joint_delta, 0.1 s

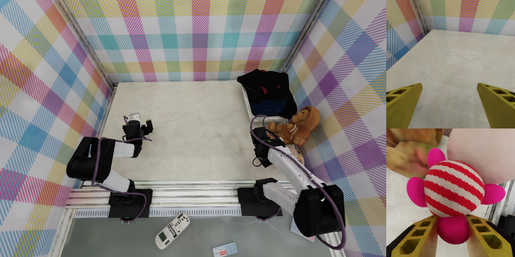R joints 9 61 31 -52 27 72, 172 -359 65, 18 -44 -88, -92 -40 2, 35. L joints -6 91 22 41 -18 -9, 379 313 69, 87 21 -45, 23 -97 -1, 93. Camera -108 0 849, 50 1 -87, -1 -100 -1

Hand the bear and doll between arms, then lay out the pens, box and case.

R564470633315504564465
